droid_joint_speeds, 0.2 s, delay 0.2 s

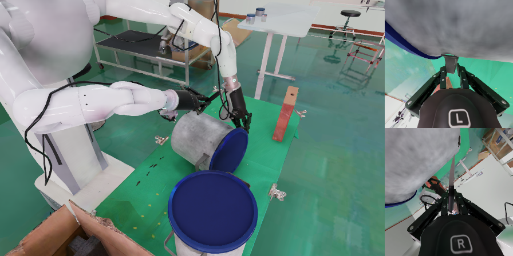R joints 85 -83 -72 64 -78 -38 -107, 432 286 320, 12 88 -46, -75 38 54, 17. L joints -98 61 86 -29 97 56 9, 578 390 147, 33 7 -94, -93 17 -31, 29. Camera 817 -427 841, -42 65 -64, 84 54 0

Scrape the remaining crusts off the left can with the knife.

[-0.05, 0.04, -0.09, 0.20, -0.13, 0.13, 0.19, 1.00, 0.00, 0.00, 0.00, 0.00, 0.00, 0.00, 0.00, 1.00]
